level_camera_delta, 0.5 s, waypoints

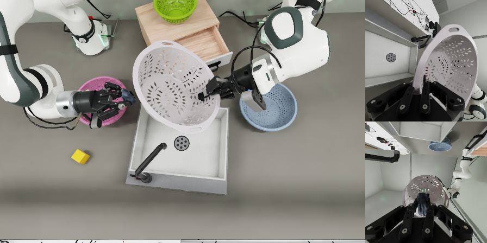R -194 616 302, 99 -16 0, 2 11 99, 33. L 44 632 313, -84 53 -11, -53 -84 -5, 15. Camera 1026, -3 94 34, 100 4 0

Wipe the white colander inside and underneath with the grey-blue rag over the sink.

R573531509507506465467 L513509485500512531485
